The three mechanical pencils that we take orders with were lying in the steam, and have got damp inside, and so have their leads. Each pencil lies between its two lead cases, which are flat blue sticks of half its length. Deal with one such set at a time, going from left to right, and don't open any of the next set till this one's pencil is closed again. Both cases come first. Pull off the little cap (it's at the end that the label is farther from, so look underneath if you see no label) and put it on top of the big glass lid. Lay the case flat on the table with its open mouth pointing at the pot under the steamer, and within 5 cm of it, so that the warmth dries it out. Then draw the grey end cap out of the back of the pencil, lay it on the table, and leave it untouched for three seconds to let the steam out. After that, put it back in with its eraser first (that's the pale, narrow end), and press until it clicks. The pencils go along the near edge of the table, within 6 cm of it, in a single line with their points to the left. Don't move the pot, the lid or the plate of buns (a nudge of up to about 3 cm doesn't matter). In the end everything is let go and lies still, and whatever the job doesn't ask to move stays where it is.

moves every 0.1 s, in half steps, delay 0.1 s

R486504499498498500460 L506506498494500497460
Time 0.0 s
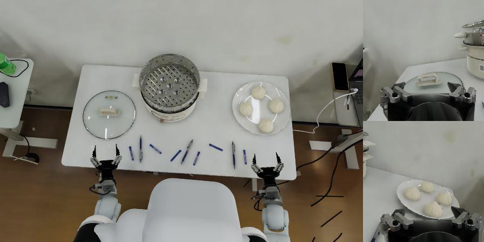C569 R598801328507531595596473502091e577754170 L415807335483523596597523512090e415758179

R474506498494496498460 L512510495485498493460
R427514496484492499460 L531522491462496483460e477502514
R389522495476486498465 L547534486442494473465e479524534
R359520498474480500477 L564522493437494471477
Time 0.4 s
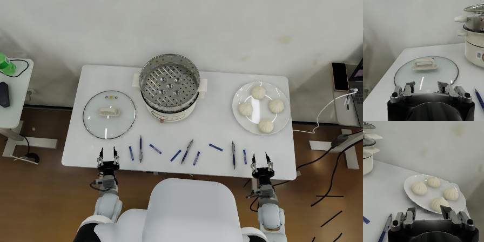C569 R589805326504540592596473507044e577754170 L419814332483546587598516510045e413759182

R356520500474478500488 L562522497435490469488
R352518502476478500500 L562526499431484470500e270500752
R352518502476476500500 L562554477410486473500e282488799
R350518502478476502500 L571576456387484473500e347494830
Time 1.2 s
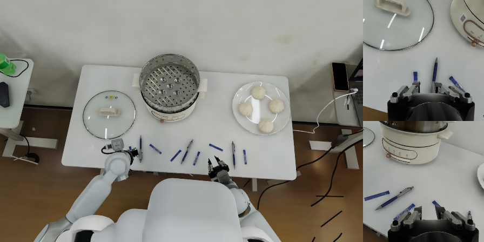C569 R535816324480567572591486539027e602758199 L446826332505592538597487521028e385765234

R374528500477466494500e563468754 L462520455426488508500e436382698
R364530505478466498500e510484738 L450504480457490512500e458406622
R356526510480468502500e476494715 L461496511489496511500
R355522514484468503500 L496502500
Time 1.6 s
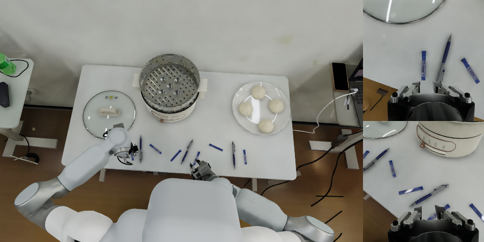C569 R512823320468578554582495557027e615753239 L443829326502600502596498528028e374749265

R397504521494478502500 Le487472517
R439500511496488502500e474494572 Le484464521
R474500504e491490539 L492498503
R493498509
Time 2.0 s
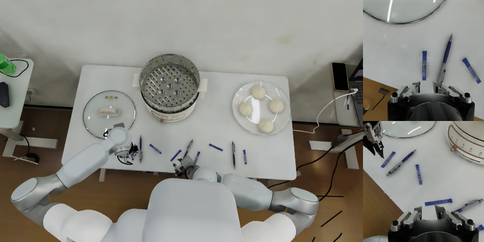C569 R494826321460581544574501567027e608753262 L443829326501600502596499528028e373745268

R500498506
hold
hold
hold
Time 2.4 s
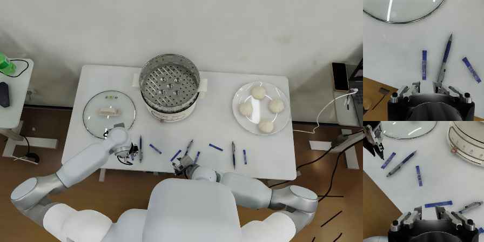C569 R494825322460581544574500567027e608753263 L443829326501600501596499528028e373745268

hold
hold
hold
hold
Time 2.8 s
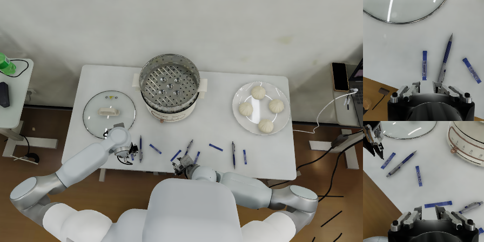C569 R494825322460581544574500567027e608753264 L443829326501600501596499528028e372744268

L497510514
L492518529
L484534551e509492531
L477544566e513488541
L473542564500498502500
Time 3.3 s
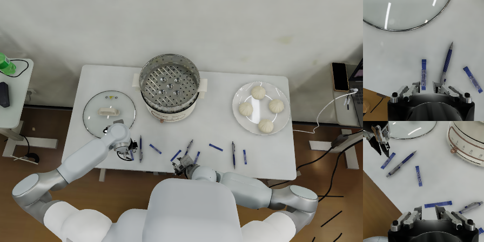C569 R494825322460581544574500567027e608752264 L441834333502600501596498528028e374744271

L480538554
L490524529
L495514512e498478522
L502510502e494472523
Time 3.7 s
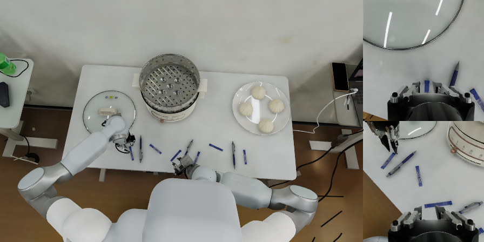C569 R494825322460581544574500567027e608752264 L438840341502600501596498529028e376744277

L494510502
L498510500
L500510500
L504508500e499484512
